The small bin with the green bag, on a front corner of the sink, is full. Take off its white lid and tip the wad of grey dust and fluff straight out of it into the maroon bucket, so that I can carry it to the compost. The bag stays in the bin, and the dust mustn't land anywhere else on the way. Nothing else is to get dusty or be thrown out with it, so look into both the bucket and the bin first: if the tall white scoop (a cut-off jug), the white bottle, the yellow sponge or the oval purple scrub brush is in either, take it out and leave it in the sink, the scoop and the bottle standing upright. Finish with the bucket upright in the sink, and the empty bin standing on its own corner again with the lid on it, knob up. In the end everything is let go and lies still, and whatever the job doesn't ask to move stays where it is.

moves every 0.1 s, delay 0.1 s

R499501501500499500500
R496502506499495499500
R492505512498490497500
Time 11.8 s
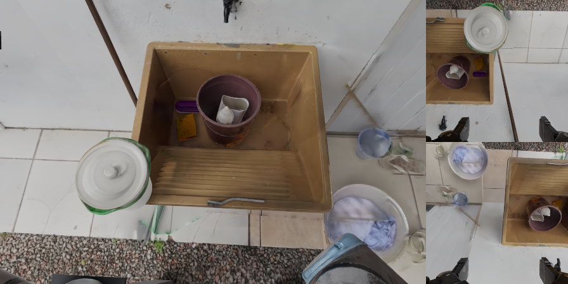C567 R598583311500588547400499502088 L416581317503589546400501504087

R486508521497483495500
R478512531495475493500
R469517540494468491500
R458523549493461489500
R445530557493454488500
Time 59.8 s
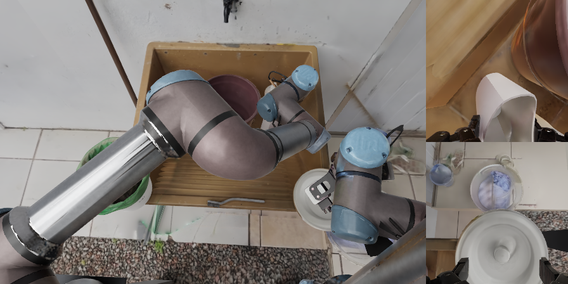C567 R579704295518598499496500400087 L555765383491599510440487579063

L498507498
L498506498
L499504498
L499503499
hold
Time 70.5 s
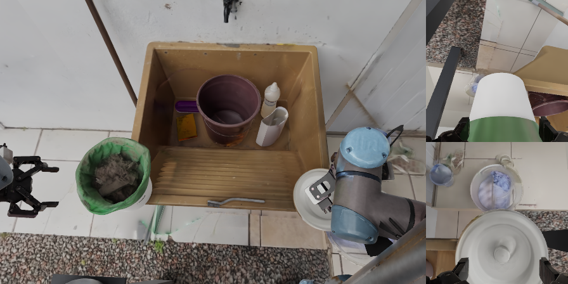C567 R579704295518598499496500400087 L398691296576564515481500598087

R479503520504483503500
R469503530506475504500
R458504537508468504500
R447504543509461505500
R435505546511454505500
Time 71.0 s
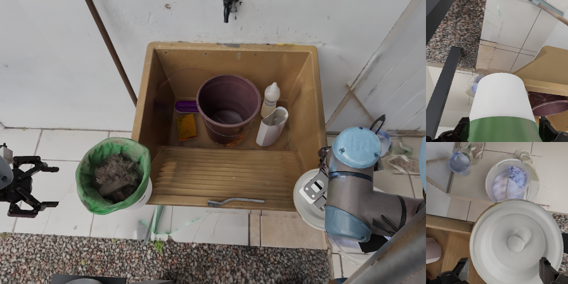C567 R572705302514599507515505401087 L398691296576564515481500598087

R424504548513448505500
R413504547515443504500
R402502544517439504500
R392501538519435503500
R383500531521433502500
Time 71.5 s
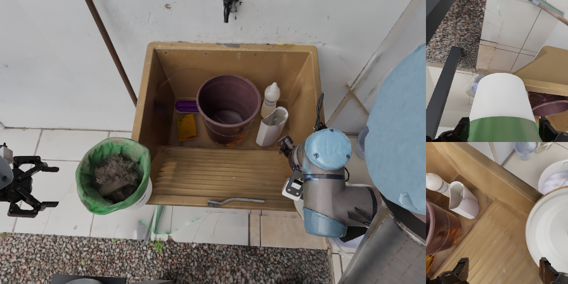C567 R549706316500597525563519425087 L398691296576564515481500598087

R377499521523431501500
R372497511525430501500
R370496499527430500500
R370495487529431500500
R373494476530433500500
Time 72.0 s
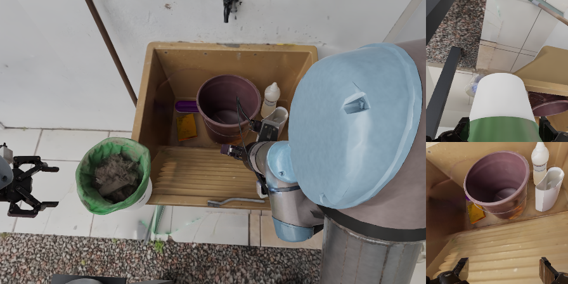C567 R516706323478590538594530483087 L398691296576564514481500598087

R378494466531436500500
R386493458531439501500
R395493451531443501500
R405493447529448502500
R416494446528453502500
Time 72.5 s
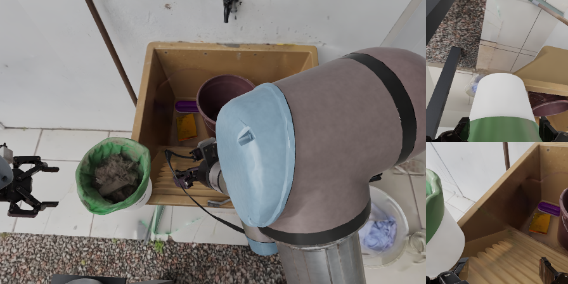C567 R476704313448576539577522560087 L398691296576564514481500598087

R429495448525459502500
R441496453522466502500
R455496460518473502500
R468497470513481502500
R480498480508488501500
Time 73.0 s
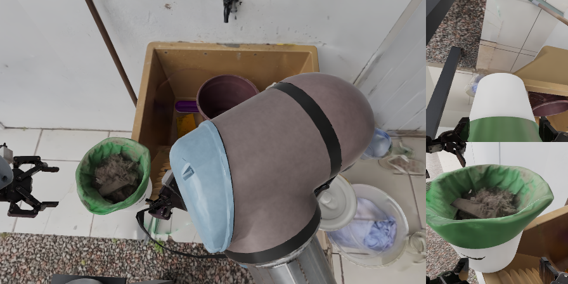C567 R455702298431566532545505589087 L398691296576564514481500598087

R489499488504493501500
R494500494502496500500
R497501497
R498501498
hold
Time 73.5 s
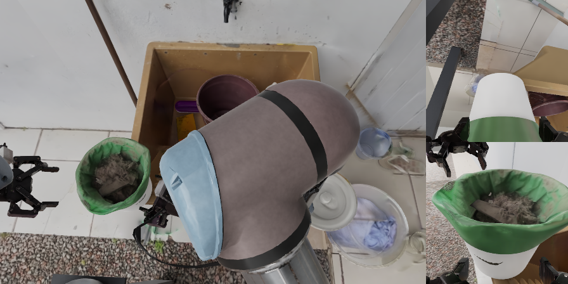C567 R451702295428563529538500592087 L398691296576564514481500598087

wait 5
L503503501
L505505501500500498500
L510509502500500497500
L513512503500500496500
L516514503501500495500
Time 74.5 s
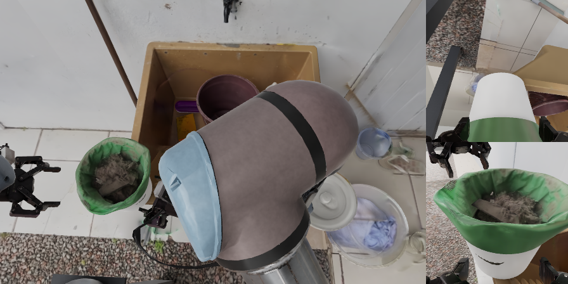C567 R451702294428564529537500593087 L399692296576563515481500598087

L515513503501500496500
R500500501500500501500 L515513503501500496500
R499501501501500502500 L516514503501500495500
R498502502501500503500 L517514503501500495500
R497503502501500503500 L518515503501500495500
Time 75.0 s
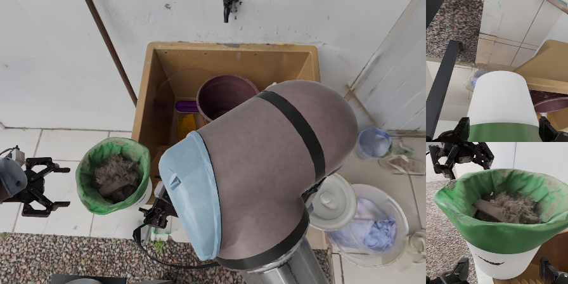C567 R451702294428563529538500593087 L403696297579559515481500598087

R497503502501500503500 L517514503500500495500
R496504502502500504500 L516514503500500496500
R495505503502500505500 L515513503500500496500
R495506503502500505500 L514512503500500496500
R495506503502500505500 L513511503501500496500
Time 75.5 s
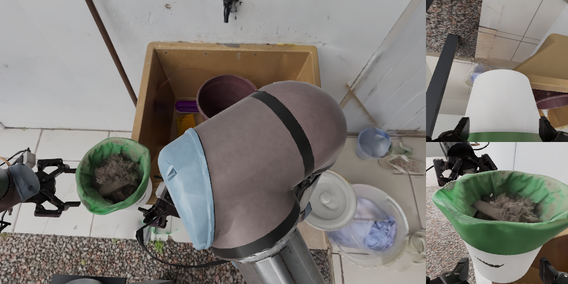C567 R450703295426560530538500593087 L408701298582555516481500598087

R495506503502500505500 L512510502501500497500
R495505503502500504500 L511509502
R495505502502500504500 L510509502500500497500
R496504502501500503500 L508507501
R496504502501500503500 L507506501
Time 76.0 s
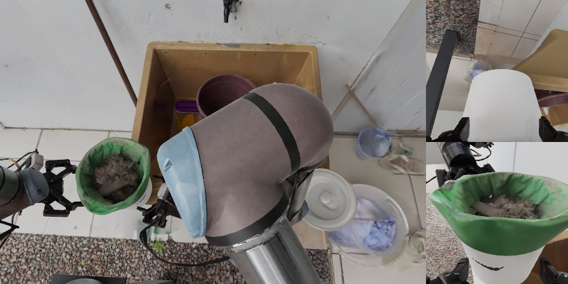C567 R448705296423555531538500593087 L412704299584553516481500598087

R496504502501500503500 L507505501
R496504502501500503500 L506505502
R496504502501500503500 L506505502
R496504502 L506505501500500499500
R496503502501500502500 L506504501
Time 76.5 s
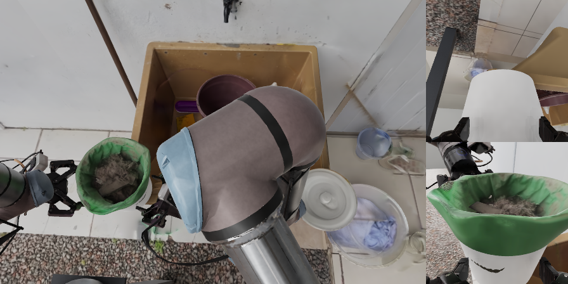C567 R447706296421553532538500593087 L414705300584551516481500598087

R496503502 L505504501
R496503501501500502500 L505503501
R497503501 L504503501500500499500
R497503501 L504503501
R497502501501500502500 L504503500
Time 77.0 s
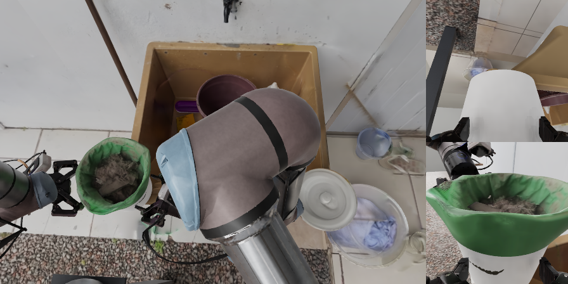C567 R446707297420551533538500593087 L415706300585551516481500598087

R497502500 L503502500
R497502500 L503502500
R497502500 L503502500
R497502500 L503502501
R497502501 L503503501
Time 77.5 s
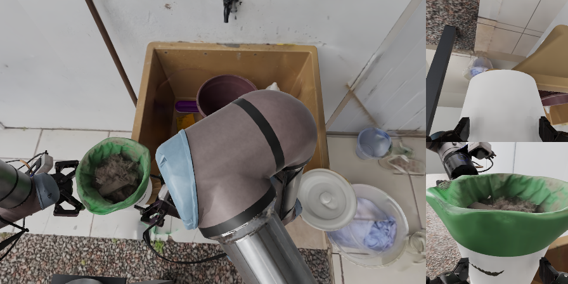C567 R446707297420549533538500593087 L416707300585550516481500598087

R497502501 L504503501500500499500
R497502501 L503502500
R497502500 L503502500
R498502500 L502501500
R498502500 L502501500
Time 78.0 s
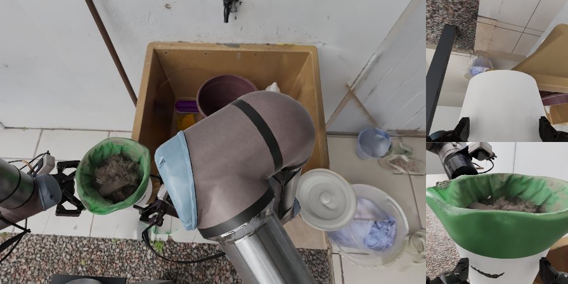C567 R445708298419549533538500593087 L417708300585550516481500598087

hold
hold
hold
hold
hold
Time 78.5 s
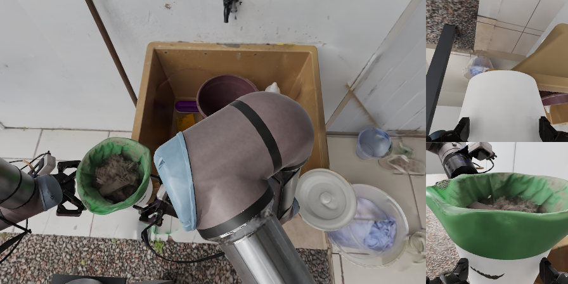C567 R444708298420549533538500592088 L417708300585550516481500598087

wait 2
L501500500
R499497499 L501497500
R499495499 L501495500
R499492499 L501493500
R499490499 L501490500
R499487500 L501489500
R499487500 L501489500
R506483505 L508485505
R513479510 L515481510
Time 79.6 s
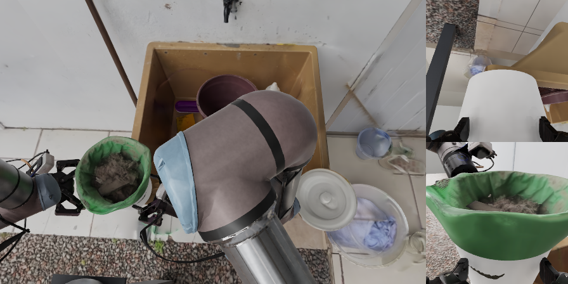C567 R445706298420550533538500592088 L417705300585550516481500598087

R519476515 L521478515
R524473518 L525476518
R526472520 L528474519
R527472520 L529474520
R528472520 L530474520
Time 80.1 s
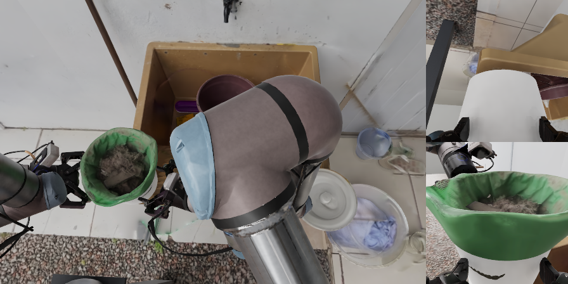C567 R450701301420550533538500592088 L422700304585550516481500598087

R528473520 L530475521
R522478516 L524480517
R517484512500499501500 L519485513499500500500
R511489509499499501500 L514490509
R508492506 L510494506
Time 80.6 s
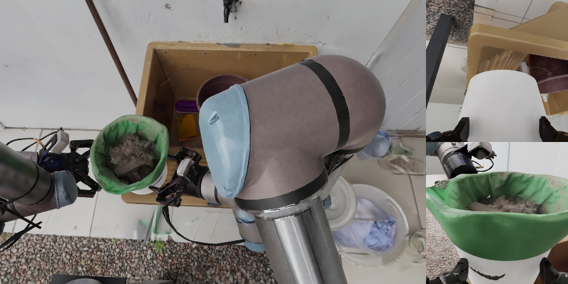C567 R458694308420550533538501592088 L431693310585550516481501598087

R506494504498499501500 L508496505498500500500
R504495503 L506497504
R503495503 L505497503
R503496503 L505497503
R503496502499499501500 L504497503499500500500
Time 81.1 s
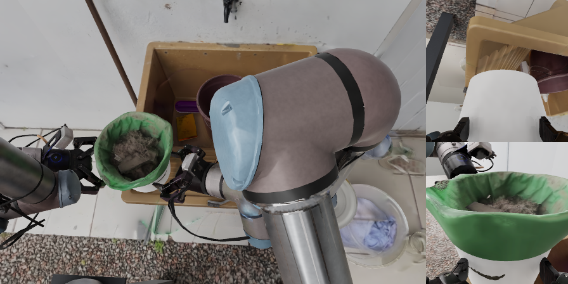C567 R460693309419550532538503592088 L433692311585550515481503598087

R503496502 L504498503
R502496502 L504498503498500500500
R502496502499499501500 L504498503
R502496502 L504498503
R502496502499499501500 L504498503
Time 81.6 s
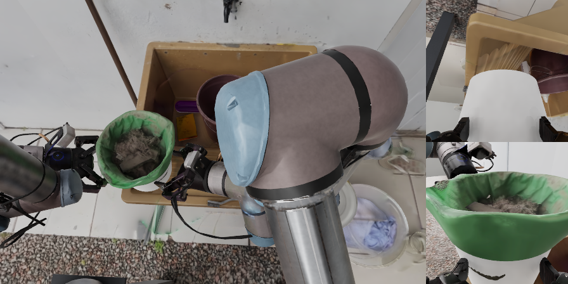C567 R461693310419550531538504593088 L434692312585550515481504598087

R502495502 L504498503499500500500
R502495502499500500500 L504497503
R502495502 L504498503499500500500
R501496501 L503498502
R501496501 L503498502
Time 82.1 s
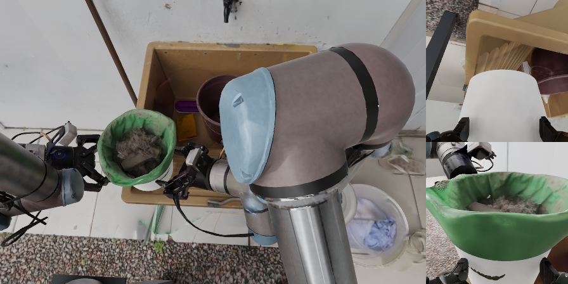C567 R462692310419551530538506592088 L435692312585551514480505598087

R500497501 L502498501
R500497501 L502498501
R500497501 L501498501
R499497500 L501498501
R499497500
R499497500
R504498503496499501500 L506500504496501500500
R509499506492499502500 L510501507492500501500
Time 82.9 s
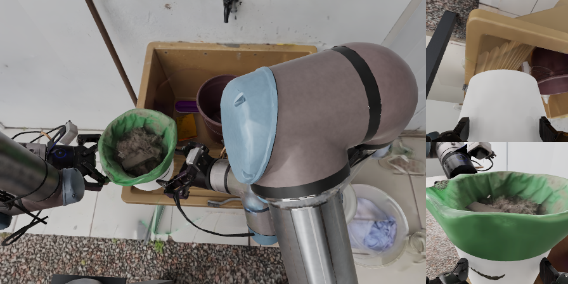C567 R462692311419551530538506592088 L435692313585551514480506598087

R514500509489499502500 L515502509488500501500
R516501511486499502500 L517503511486500501500
R513500509489499502500 L515502509488500501500
R514500510488499502500 L515503510488500501500
R515501511488499502500 L516503511487500501500
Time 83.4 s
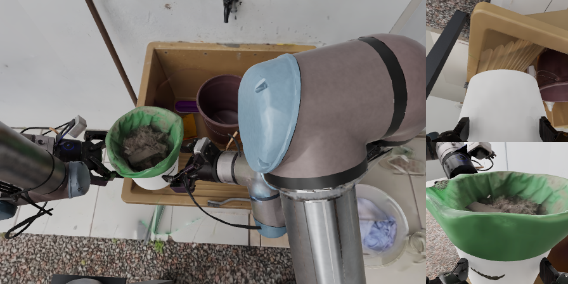C567 R466693313419553523537517591088 L439693315584553508480517597087

R517501512486499502500 L518503512486500502500
R518502513485499502500 L519504513485500502500
R514500510488499502500 L515502510488500501500
R514501510488500502500 L516502511488500501500
R515501511488500503500 L516502511487500501500
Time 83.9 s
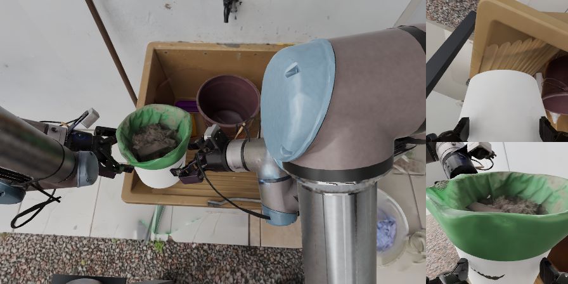C567 R471695316418555515536531588088 L444694318584555501480530593087

R516502512487500503500 L518503512486500502500
R517502513486500503500 L519503513485500502500
R514501511489500502500 L515503511488500502500
R514501511489500502500 L515503511488500502500
R514501510489500502500 L515503510488501502500
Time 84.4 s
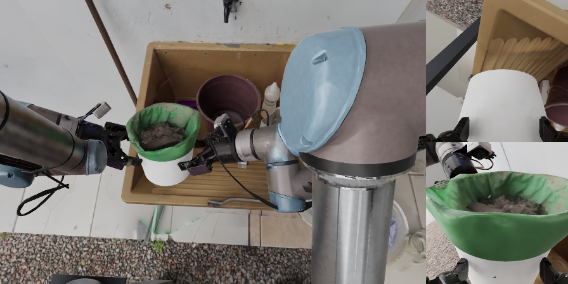C567 R476696319417555508536543583088 L449695321583556493479542588087

R514501511489500502500 L515503510488501502500
R514501511489500502500 L515503510488501502500
R513501510490500502500 L514503510489500501500
R511500509491500502500 L513503509490500501500
R510500509492500502500 L512502508491500501500
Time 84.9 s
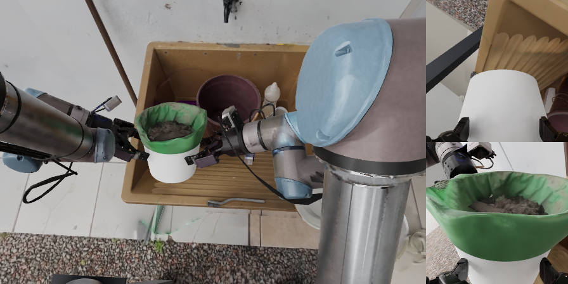C567 R480697322416554501535553577088 L453696324582556486478552582087

R509500508492500502500 L511502508492500501500
R508500507493500502500 L510501507493501501500
R508499507494500502500 L509501507493501501500
R507499506494500502500 L508501506494501501500
R506499506495500502500 L508501506494500501500
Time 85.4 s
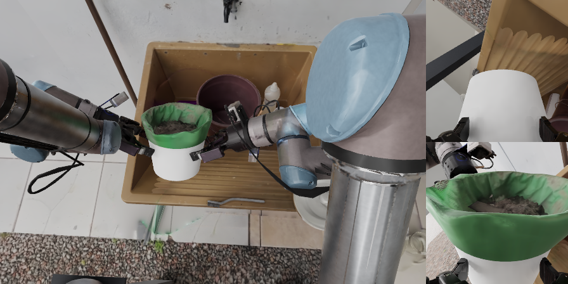C567 R483698324415553497535560572088 L456697327581556481478559578087

R506499506496501502500 L507501505495500501500
R505498505496501502500 L506501505495500501500
R504498505497500501500 L506501504496500501500
R504498504497500501500 L505501504496500500500
R503498504 L505501504497500500500
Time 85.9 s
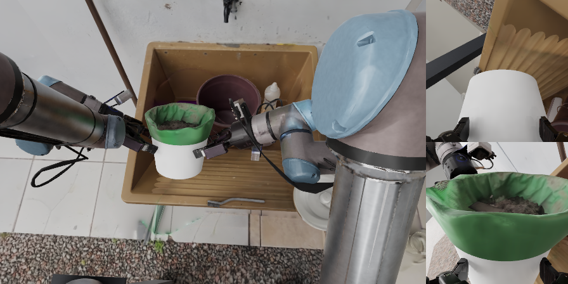C567 R485699325414551494534564569088 L457697328580555478477563575087

R503498504498500501500 L505500503497501500500
R503498504 L505500503
R503498504498500501500 L504500503497501500500
R503498504 L504500503
R503498504498500501500 L504500503497500500500
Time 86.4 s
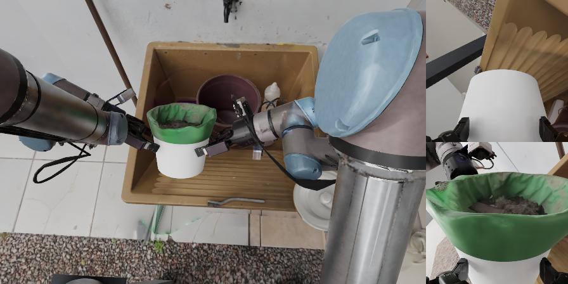C567 R486699326414551493534567567088 L459698329580555476477565572087

R502498503 L504500503
R502498503498500501500 L504499503
R502498503 L504499503498500500500
R502498503498500501500 L504499503
R503498503 L504499503498500501500
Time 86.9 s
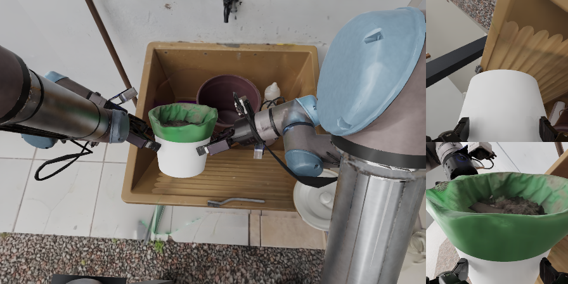C567 R487699327414550491534568565088 L459698329580555475477567571087

R502498503 L504499502
R501498503 L503499502
R501498502 L502500501
R500497502
R500497502
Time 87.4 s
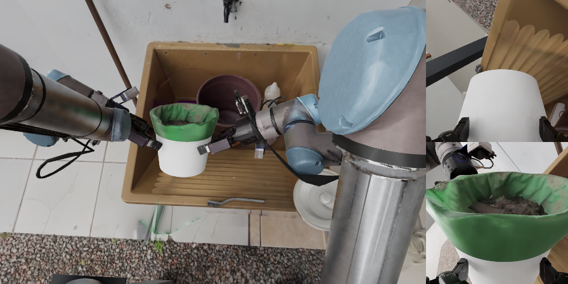C567 R487700327414550491533569564088 L460698330579555474476568570087

R500497502
R500497502
R500497502
R504499505497501502500 L506500504496501500500
R508500508493501502500 L510501508492501501500
R512502510489501503500 L514502511489501502500
R515503512487501503500 L517503513487501502500
R513503510488501503500 L516503512488501502500
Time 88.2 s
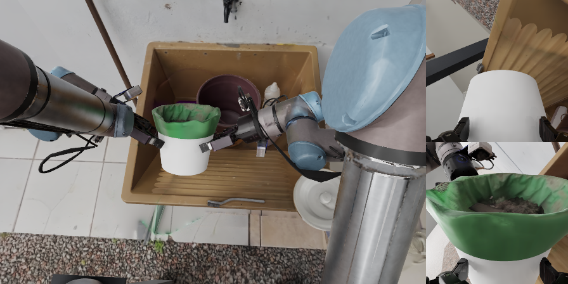C567 R489700329413549489533573560088 L462699331579554470476571566087

R514504511488501503500 L517503512488501502500
R515504512488501504500 L517503513487501503500
R516504512487501504500 L518503514486501503500
R517505513486501504500 L519503515486501503500
R515504512488501504500 L517503513488501503500
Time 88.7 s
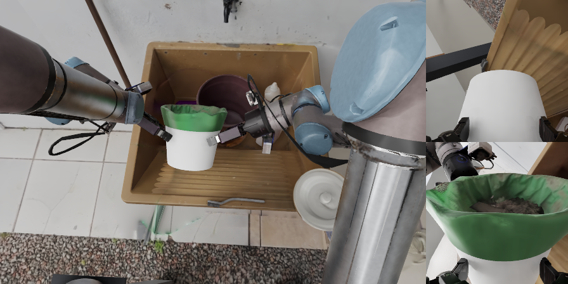C567 R494702332412544483531581549088 L466700335577552463474579556087

R515504512488501504500 L517503513488501503500
R515504512488501504500 L518503513487501503500
R516505513487501504500 L518504514486501503500
R516505513486501504500 L519504515486501503500
R515504512488501504500 L517503513488500503500
